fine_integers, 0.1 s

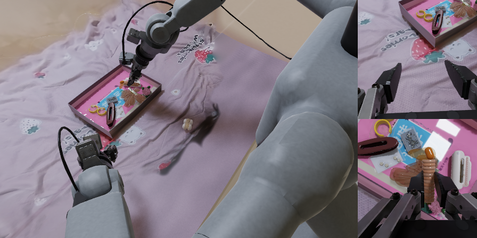R 648 -26 87, 40 19 -90, 54 -84 7, 18. L 479 281 139, 64 -37 -67, -50 -86 0, 60. Camera 18 476 858, 37 -49 -79, -79 -61 0
64803,-2577,8729,-28669,-8754,-6962,1774,47853,28096,13896,25995,-7026,11571,5963

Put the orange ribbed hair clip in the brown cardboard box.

71095,-1792,7913,-28785,-8326,-7961,296,47839,28098,13880,25997,-7027,11569,6024
